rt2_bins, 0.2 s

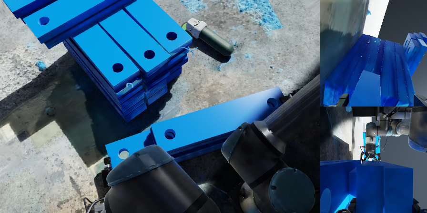R 219 -605 183, 28 96 1, 0 -1 100, 69. L 405 26 146, 93 -38 -1, 12 27 96, 88. Camera 121 13 1100, 34 -24 -91, -57 -82 0

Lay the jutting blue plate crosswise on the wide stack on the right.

0 128 128 128 128 128 128 174 128 128 125 128 128 128 0
